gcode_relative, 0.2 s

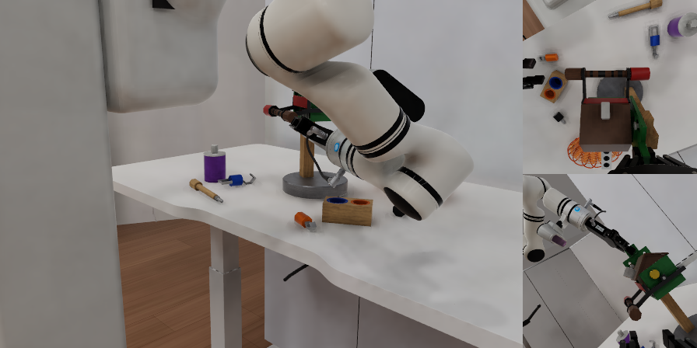R 260 -98 160, 47 88 2, 74 -38 -55, 36. L 421 28 279, 29 -16 -94, 47 88 0, 10. Camera -362 -607 282, 69 68 -24, 70 -71 0

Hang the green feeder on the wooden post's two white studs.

T1 G91 G1 X0.0 Y0.0 Z0.0 A0.0 B0.0 C0.0 S35.8
T2 G91 G1 X0.1 Y0.1 Z-0.3 A-0.3 B0.1 C0.0 S0.0
